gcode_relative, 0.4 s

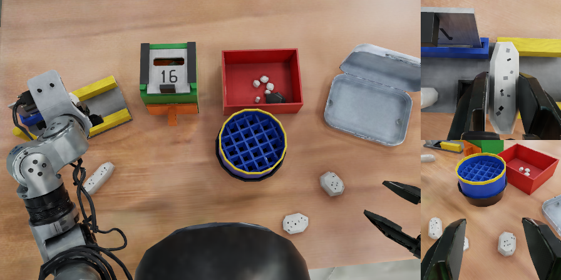R 147 -237 157, 59 70 -40, 73 -67 -9, 49. L 344 258 58, 58 22 -78, 38 -92 2, 24. Camera 113 16 689, 25 -1 -97, -4 -100 0

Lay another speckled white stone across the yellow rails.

T1 G91 G1 X0.0 Y0.0 Z0.0 A0.0 B0.0 C0.0 S50.4
T2 G91 G1 X5.8 Y-2.4 Z-1.0 A-0.4 B0.5 C-0.4 S0.3
